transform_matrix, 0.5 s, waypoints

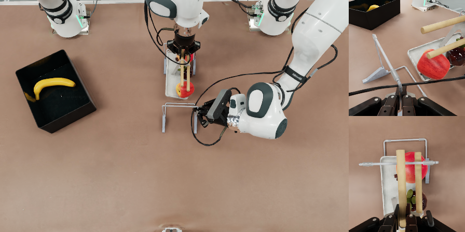R 285 57 177, 0 -5 -100, 2 100 -5, 13. L 504 113 116, -42 -70 -57, -86 51 0, 6. Camera 869 35 1044, -34 -1 -94, 0 100 -1
right matrix: -1.000 0.024 -0.004 0.285 0.025 0.998 -0.050 0.057 0.002 -0.050 -0.999 0.177; gripper: 0.013
left matrix: -0.296 -0.858 -0.421 0.504 -0.493 0.514 -0.702 0.113 0.818 0.000 -0.575 0.116; gripper: 0.006

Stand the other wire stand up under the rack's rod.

right matrix: -1.000 0.025 -0.004 0.285 0.026 0.998 -0.050 0.057 0.002 -0.050 -0.999 0.177; gripper: 0.000
left matrix: -0.287 -0.867 -0.406 0.458 -0.504 0.497 -0.706 0.109 0.814 0.002 -0.580 0.119; gripper: 0.000
